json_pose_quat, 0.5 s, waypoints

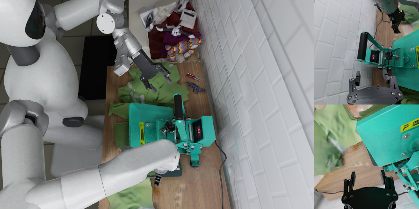R 425 -373 246, -1 0 -100, 37 93 0, 65. L 447 -114 461, 57 -58 -58, -77 -13 -62, 59. Camera 401 -495 1054, 4 45 -89, 100 -9 0
{"right": {"position": [0.425, -0.373, 0.246], "rotation": [0.005, -0.189, -0.982, -0.001], "gripper": 0.065}, "left": {"position": [0.447, -0.114, 0.461], "rotation": [0.015, -0.597, 0.659, -0.457], "gripper": 0.059}}

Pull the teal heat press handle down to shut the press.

{"right": {"gripper": 0.066}, "left": {"position": [0.458, -0.170, 0.491], "rotation": [0.045, -0.533, 0.714, -0.452], "gripper": 0.060}}
